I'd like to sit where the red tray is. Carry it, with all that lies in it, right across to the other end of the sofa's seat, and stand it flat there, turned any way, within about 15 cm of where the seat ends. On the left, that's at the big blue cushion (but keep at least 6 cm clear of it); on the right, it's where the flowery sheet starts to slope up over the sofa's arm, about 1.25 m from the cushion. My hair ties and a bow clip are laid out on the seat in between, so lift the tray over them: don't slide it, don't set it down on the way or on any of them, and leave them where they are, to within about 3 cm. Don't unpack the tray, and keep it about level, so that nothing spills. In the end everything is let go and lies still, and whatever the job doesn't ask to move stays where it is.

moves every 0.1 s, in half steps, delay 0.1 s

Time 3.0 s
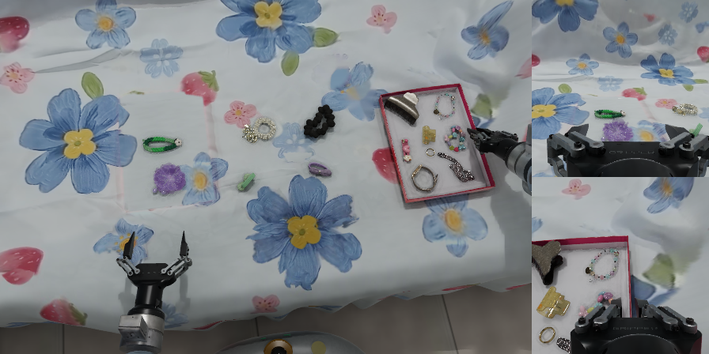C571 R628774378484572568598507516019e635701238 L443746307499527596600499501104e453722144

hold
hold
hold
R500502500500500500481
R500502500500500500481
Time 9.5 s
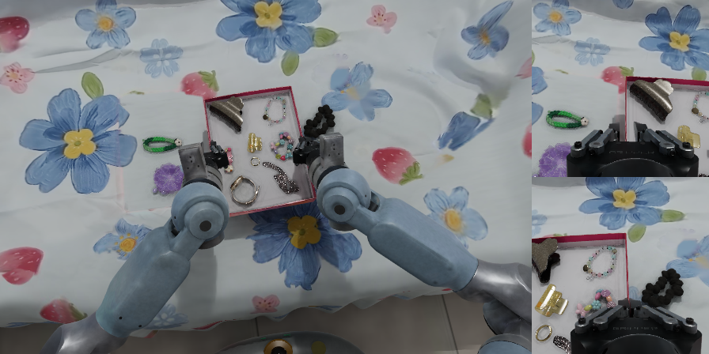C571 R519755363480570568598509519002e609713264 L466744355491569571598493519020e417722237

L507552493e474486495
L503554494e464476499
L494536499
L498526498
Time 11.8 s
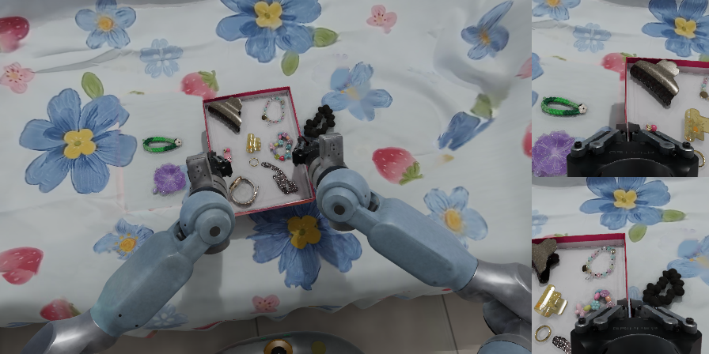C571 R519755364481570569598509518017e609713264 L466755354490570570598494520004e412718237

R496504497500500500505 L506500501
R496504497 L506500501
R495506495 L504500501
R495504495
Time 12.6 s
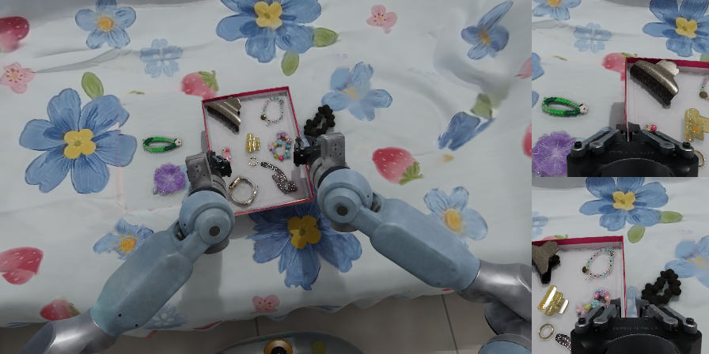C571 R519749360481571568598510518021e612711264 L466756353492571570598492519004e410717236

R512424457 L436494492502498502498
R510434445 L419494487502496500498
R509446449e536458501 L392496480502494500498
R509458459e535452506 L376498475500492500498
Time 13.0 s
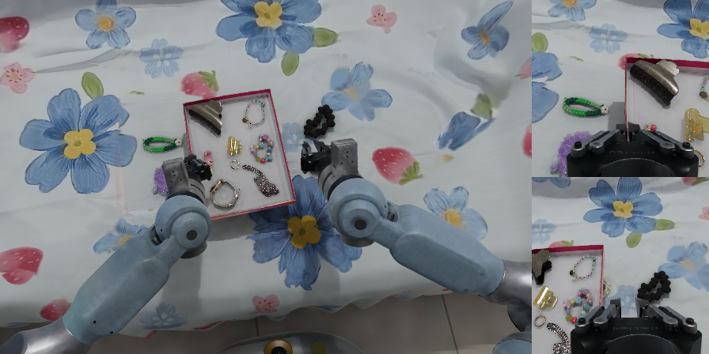C571 R522737351481571568598510518021e618704265 L450756351490570571598493521004e399710230

R506474481 L368498476500492500498e430444436
R499490494 L370496478500492500498e434438437
Re508474512 L368496476500492500498
Re512468514 L370498476500494500498
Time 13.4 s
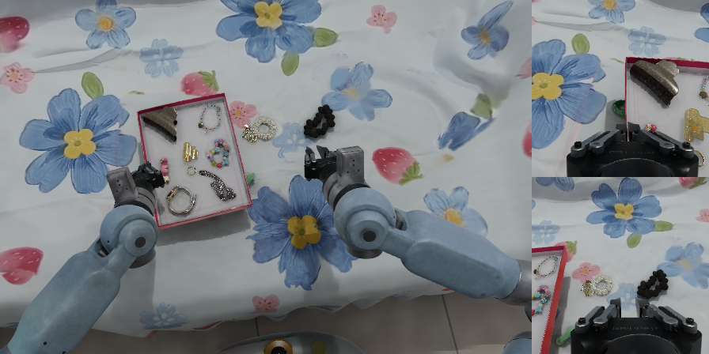C571 R523734348480570568598510518021e621698266 L424756346487570570596492526004e387699217

R502494502 L364500475500492502498
L364500477500492502498
L366500478500492500498
Re508472512 L364500475500490500498
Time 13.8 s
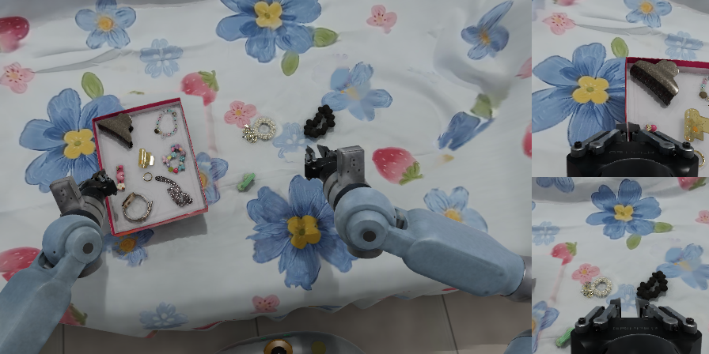C571 R523734348481570569598509518021e622695268 L399756341484570569595493529004e379688206

Re510468514 L362500475500490502498
R504498503 L362500475500492502498
L374502479500492502498
L386506481497492506498
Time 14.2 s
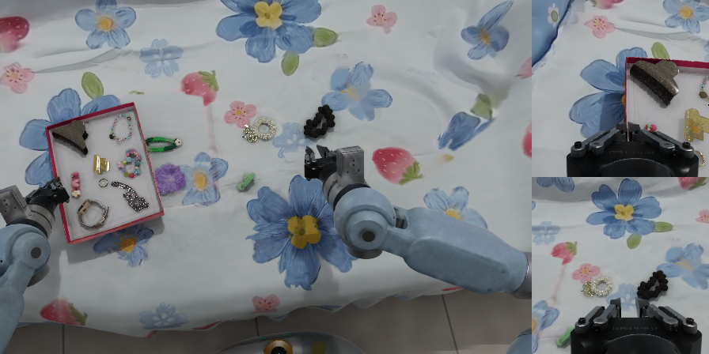C571 R523733348481570569598509518021e623692269 L373757336481571568594493534004e376680200

L421518486494494509498
Re506478509 L445528488492496511498
Re506476509 L478536496495498505498
L492536501
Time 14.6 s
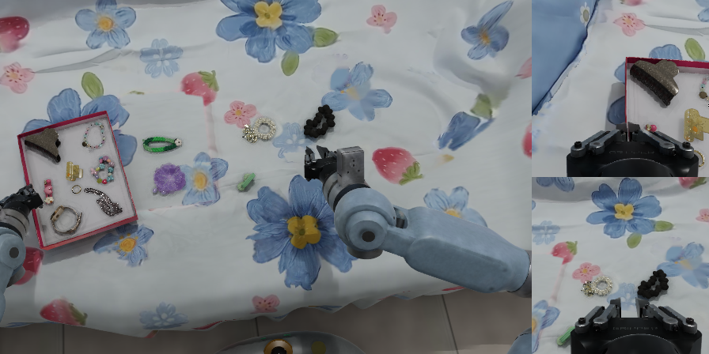C571 R523734348481570569598509518021e624691269 L362762334475572565593500536004e376679199

L498530502
L496528497
L496518497
L496512499
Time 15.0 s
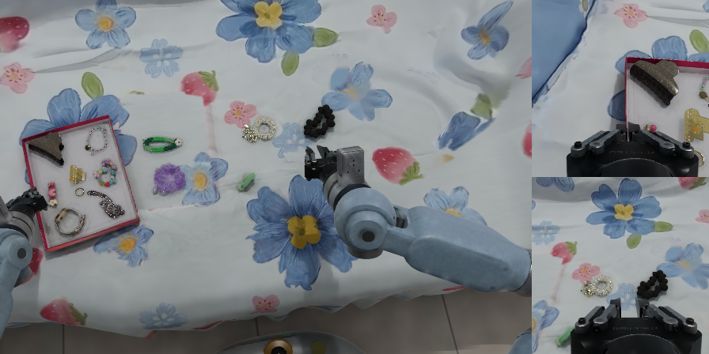C571 R523734348481570569598509518021e624690270 L362767334475572565593500536004e377682200

Re503486507 L496506499
Re503486505
hold
hold
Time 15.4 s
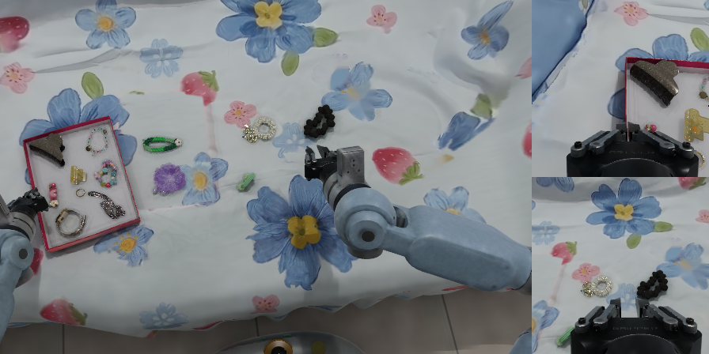C571 R523734348481570569598509518021e624688270 L362768334475572565593500536004e377682201

hold
hold
L498500500500500502520
L498500500500500502520
L500500500500500500515
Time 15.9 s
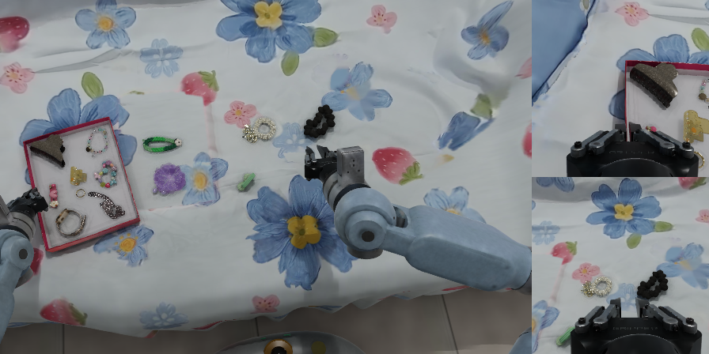C571 R523734348481570569598509518021e624688270 L361768334474572565593501537018e377682201

hold
hold
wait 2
L503480494
L504460489
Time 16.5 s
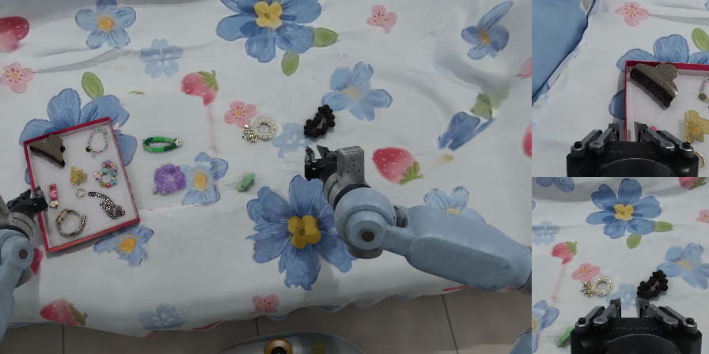C571 R523734348481570569598509518021e624688270 L361767334474572564593500537022e376680199

L514438480
L524428470
L536432458
L543440451
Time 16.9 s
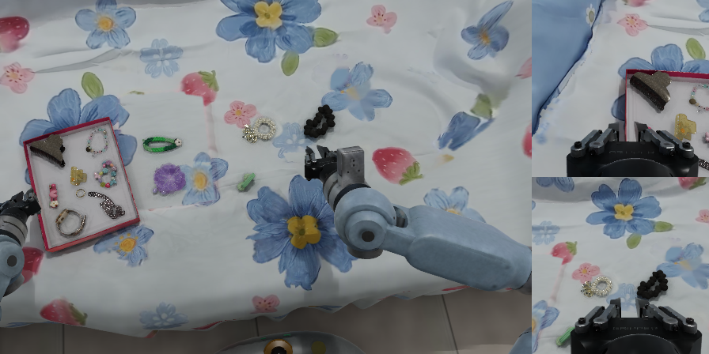C571 R523734348481570569598509518021e624688270 L364754327474572564593500538022e374671194

L542456457
L537464466
L522482482
L509494496
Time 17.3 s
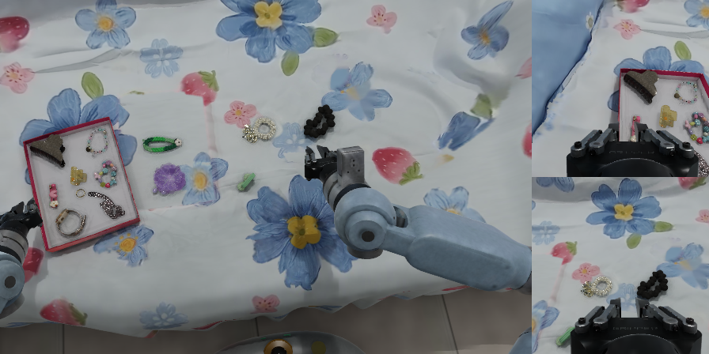C571 R523734348481570569598509518021e624688270 L370746320474572565593500537022e373661189

hold
hold
hold
hold
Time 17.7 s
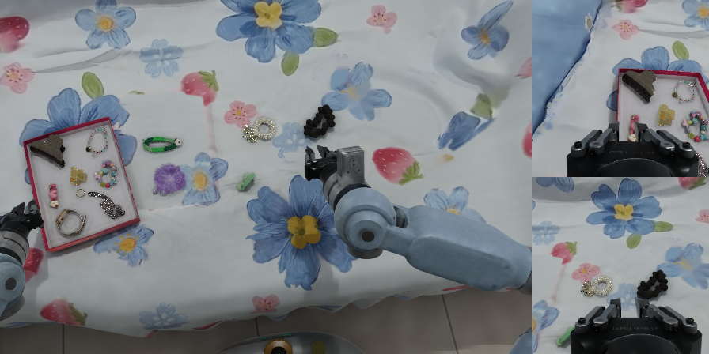C571 R523734348481570569598509518021e624688270 L371747320474572565593500536022e373660188

hold
hold
hold
hold
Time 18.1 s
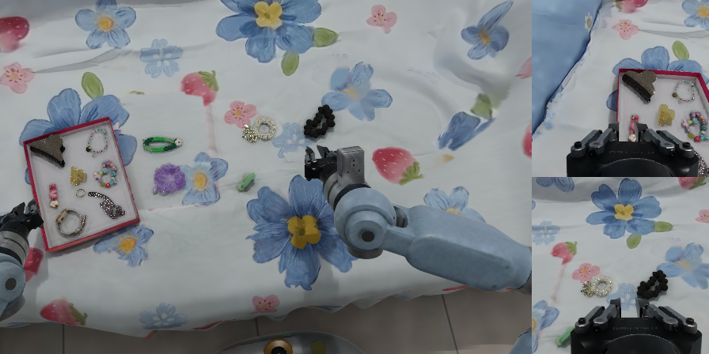C571 R523734348481570569598509518021e624688270 L371747320474572565593500537022e373660188

hold
hold
hold
hold
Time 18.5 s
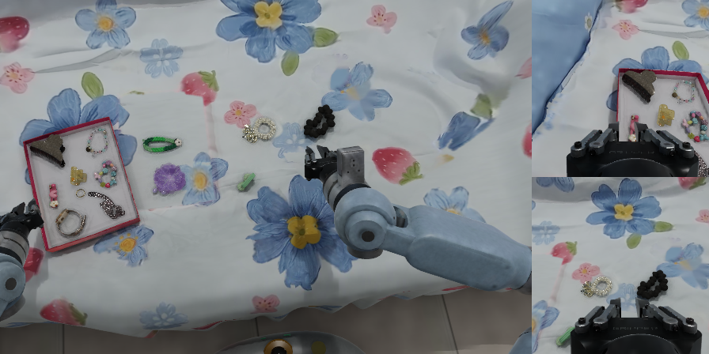C571 R523734348481570569598509518021e624688270 L371747320474572565593500536022e373660188

done
